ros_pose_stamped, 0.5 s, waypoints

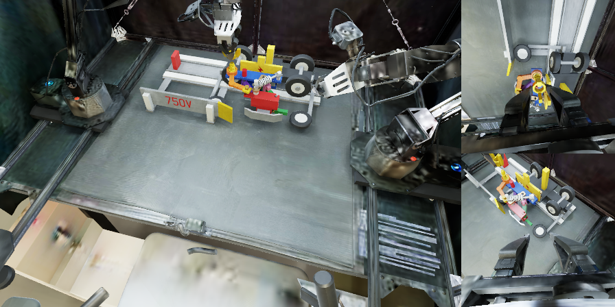R 55 -243 210, 50 49 -71, 70 -71 1, 44. L 147 23 201, 4 -1 -100, 100 9 4, 27. Camera -563 -161 708, 57 15 -81, 25 -97 -1
right_pose: {position: {x: 0.0550, y: -0.2432, z: 0.2103}, orientation: {x: -0.854, y: -0.353, z: -0.355, w: 0.143}}
right_gripper: {position: 0.0441}
left_pose: {position: {x: 0.1475, y: 0.0232, z: 0.2013}, orientation: {x: 0.675, y: 0.737, z: 0.010, w: 0.016}}
left_gripper: {position: 0.0272}

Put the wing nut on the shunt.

right_pose: {position: {x: 0.0550, y: -0.2433, z: 0.2103}, orientation: {x: -0.854, y: -0.353, z: -0.354, w: 0.143}}
right_gripper: {position: 0.0442}
left_pose: {position: {x: 0.1463, y: 0.0216, z: 0.1880}, orientation: {x: 0.671, y: 0.741, z: 0.010, w: 0.010}}
left_gripper: {position: 0.0152}
